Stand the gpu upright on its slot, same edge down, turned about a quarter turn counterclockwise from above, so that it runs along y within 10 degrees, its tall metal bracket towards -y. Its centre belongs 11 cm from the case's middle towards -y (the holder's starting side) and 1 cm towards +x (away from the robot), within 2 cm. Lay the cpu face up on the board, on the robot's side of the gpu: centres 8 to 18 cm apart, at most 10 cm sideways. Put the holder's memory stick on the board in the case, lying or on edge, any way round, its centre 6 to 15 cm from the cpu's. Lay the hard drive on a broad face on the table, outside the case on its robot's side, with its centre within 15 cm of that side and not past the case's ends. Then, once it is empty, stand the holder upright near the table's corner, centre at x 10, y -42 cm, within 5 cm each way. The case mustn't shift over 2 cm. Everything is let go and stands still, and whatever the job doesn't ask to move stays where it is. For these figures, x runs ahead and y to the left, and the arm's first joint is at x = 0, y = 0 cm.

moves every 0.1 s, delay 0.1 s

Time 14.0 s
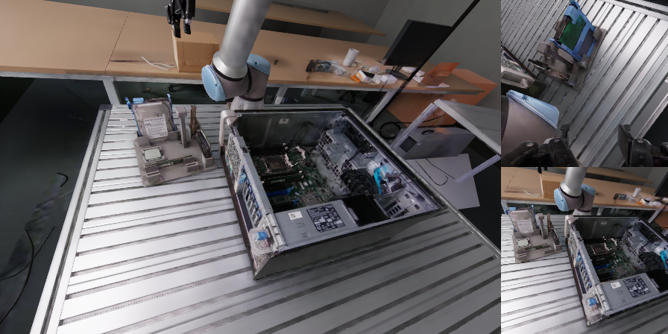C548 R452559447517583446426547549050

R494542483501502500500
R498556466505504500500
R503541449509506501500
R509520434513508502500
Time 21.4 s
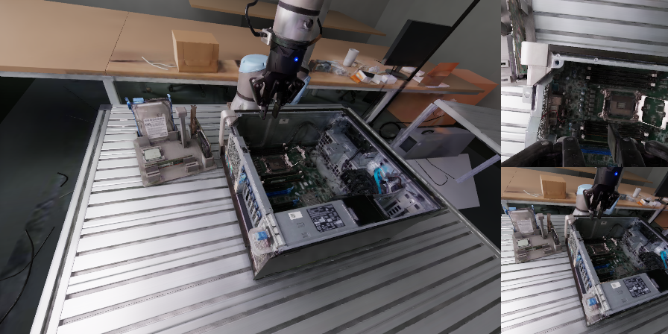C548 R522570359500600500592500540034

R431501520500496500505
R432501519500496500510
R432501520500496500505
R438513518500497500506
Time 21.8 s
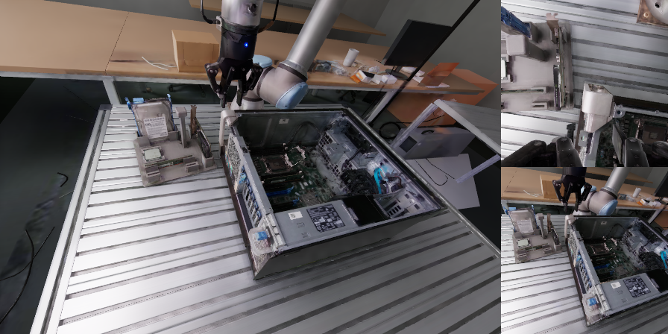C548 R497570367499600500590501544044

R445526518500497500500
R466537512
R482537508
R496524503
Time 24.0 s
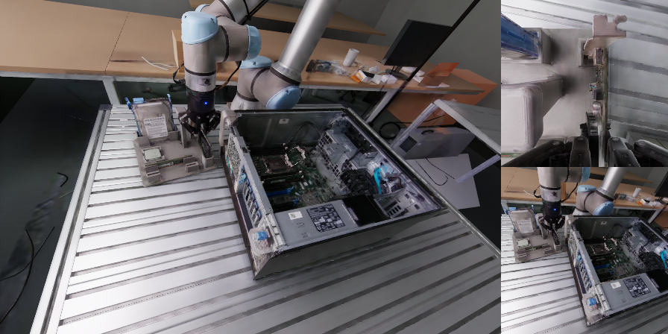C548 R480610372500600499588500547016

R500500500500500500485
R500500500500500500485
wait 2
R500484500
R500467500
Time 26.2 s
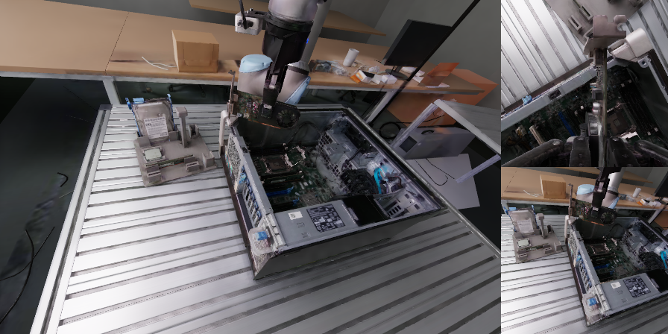C548 R524561346502600502517498599016

R559514465501467500490
R553527466500469500490
R530550478500480500490
R511562487500490500490
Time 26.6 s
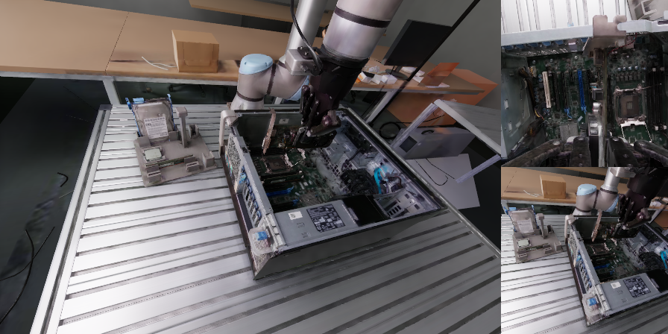C548 R545567333502600503477497597016

R495572497
R493571497
R493560498
R494548498
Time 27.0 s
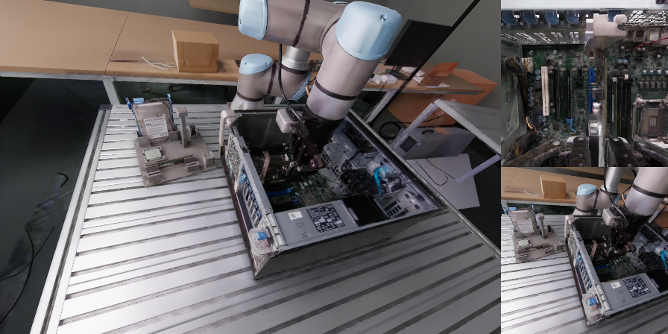C548 R545591331502600503472497596016

R497525499
R498511500
hold
hold
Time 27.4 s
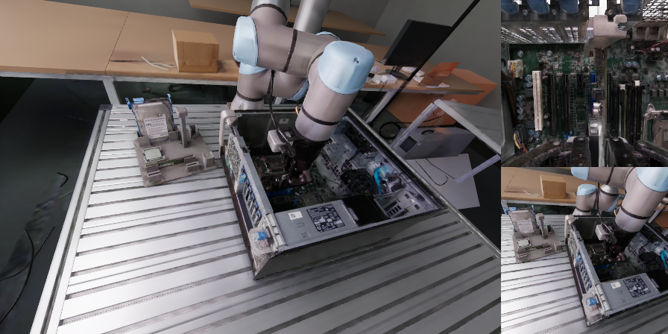C548 R544601331502600504472497596016

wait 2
R497504498
R493508497
R490511497501500501490
R490511497
R494510498501500502490
R496509497
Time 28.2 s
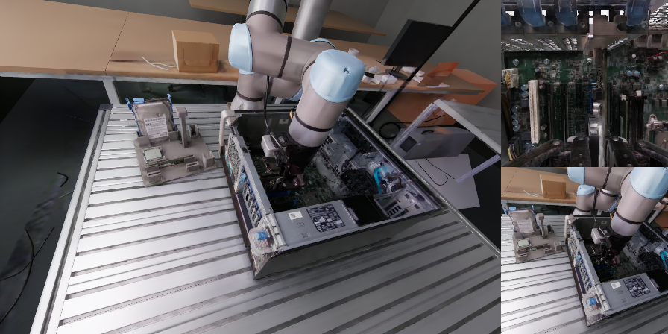C548 R540604330501600504472496596016

R499506500
R499503500
hold
hold
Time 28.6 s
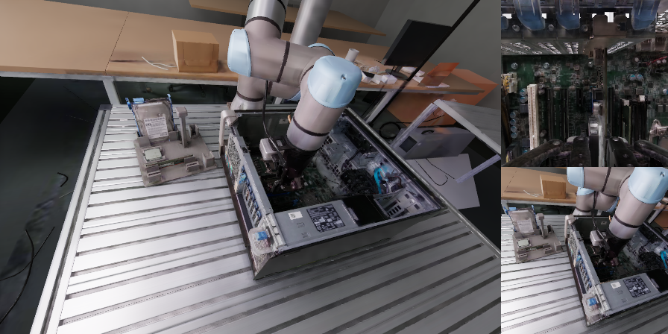C548 R540606330500600504472496596016

hold
R500501500
R500502500
R500503500
R500503500
R500503500
R500503500
R500504500
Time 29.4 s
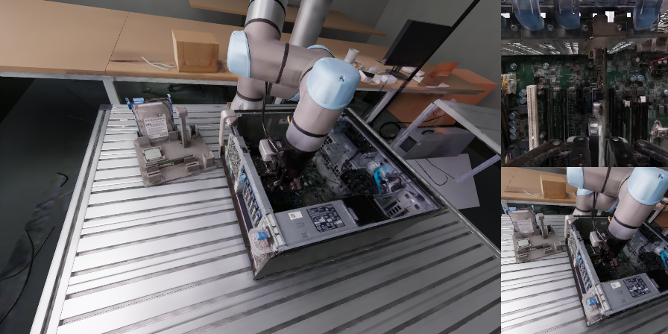C548 R540607330500600504472496596016

R500503500
R500503500
R500503500
R500504500
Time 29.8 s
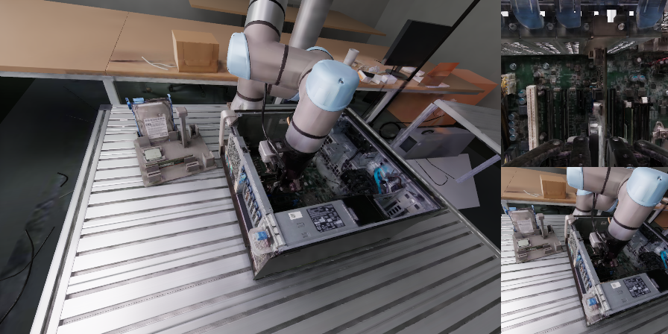C548 R540607329500600504472496596016

R500503500
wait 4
R500500500
hold
hold
hold
R500500500500500500525
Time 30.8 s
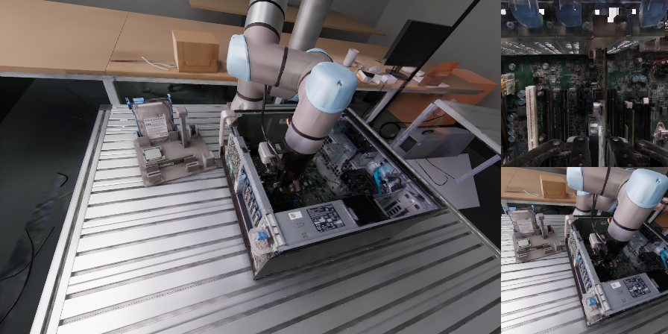C548 R540608329500600504472496596016

R500500500500500500525
R500500500500500500525
R500500500500500500514
R500489500
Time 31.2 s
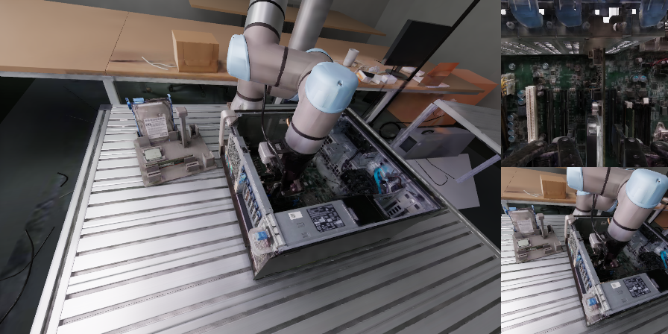C548 R540608329500600504472496596040

R501478500
R501465500
R502460500
R502463500500500500505
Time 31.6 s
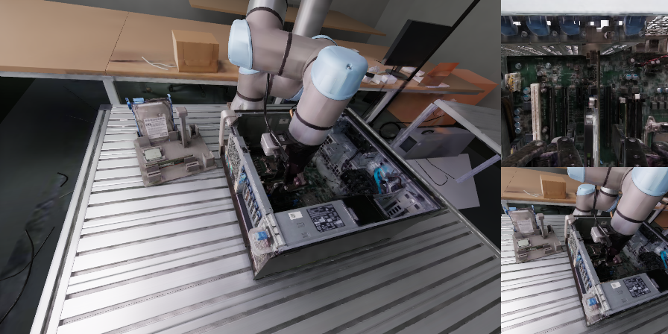C548 R540600330500600505472495596040

R502468499500500500505
R501483500
R501491499
hold
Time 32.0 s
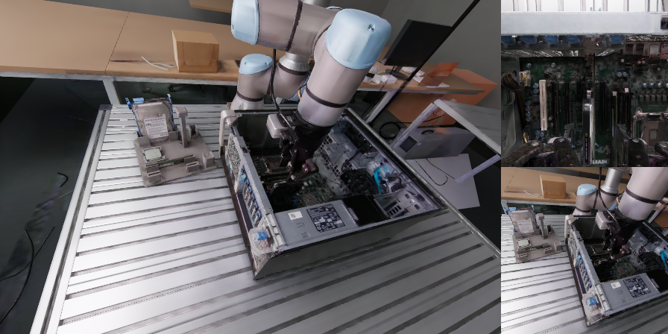C548 R540591330500600505472495596045

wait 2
R500484500
R500470500
R491452506
R482446512499499500500
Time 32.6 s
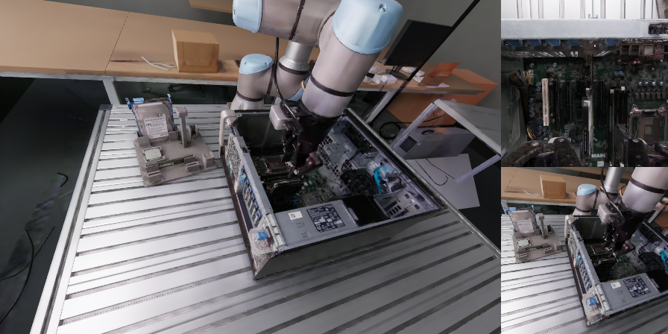C548 R540584330500600505472495596045

R463457524499497500500
R452474531498495500500
R442493538499495500500
R442497539499495500500
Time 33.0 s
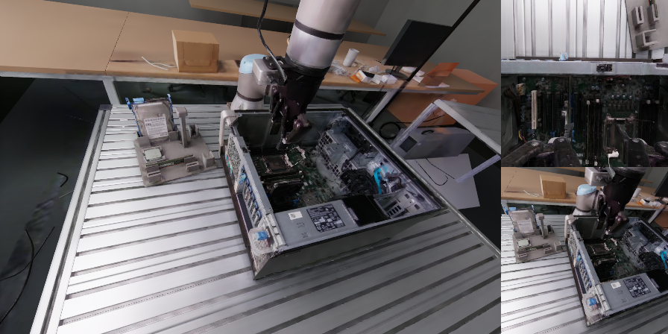C548 R527571338500600503469497595045

R442501540500496500505
R443500539499496500505
R443501539499496500505
R442500539499495500500
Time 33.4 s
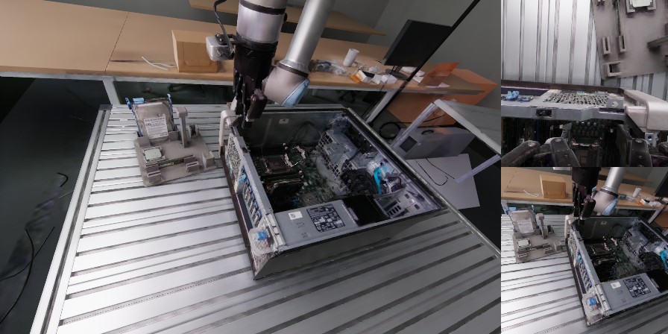C548 R506571353499600502464497593050

R442501539499495499500
R442500539499495499500
R442501539499495499500
R442501538499495500500
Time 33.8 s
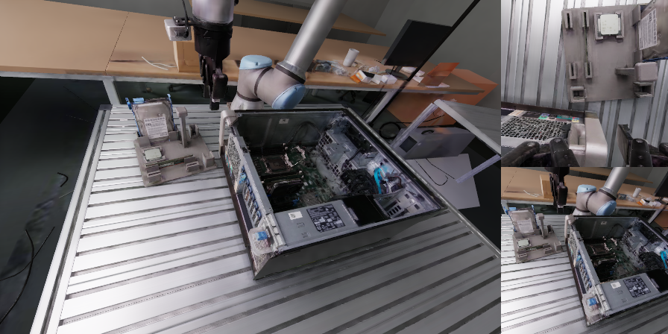C548 R485571367500600501458499591051

R439504532499496500500
R437505525
R435508515
R435508508500499500500
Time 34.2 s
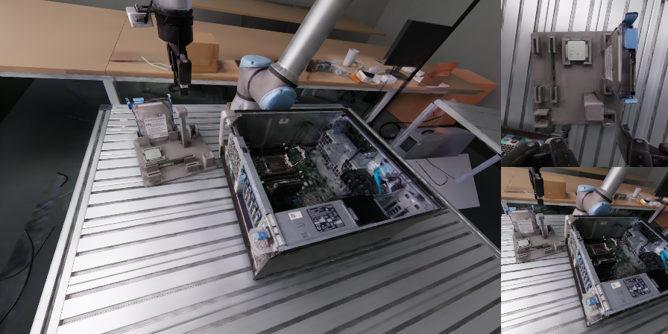C548 R463572378500600500454500589051

R446508502
R456507500
R477504499
R489502500
